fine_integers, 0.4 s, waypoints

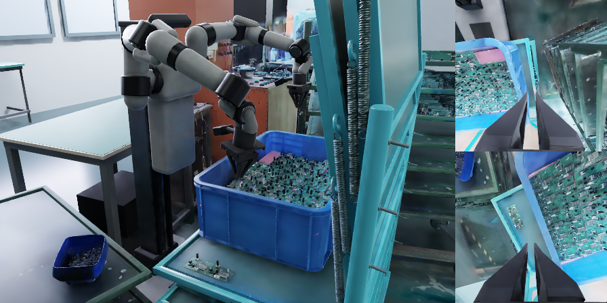R 420 -214 271, -18 4 -98, 30 95 -2, 11. L 278 460 313, 1 4 -100, 6 100 4, 14. Camera 916 -975 666, -54 77 -34, 82 57 0
42030,-21404,27102,-4472,-29236,-122,1069,27822,46028,31258,908,31260,574,1362

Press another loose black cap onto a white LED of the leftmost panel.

44879,-9068,20042,-4421,-29458,312,958,27819,46034,31259,898,31261,570,1358
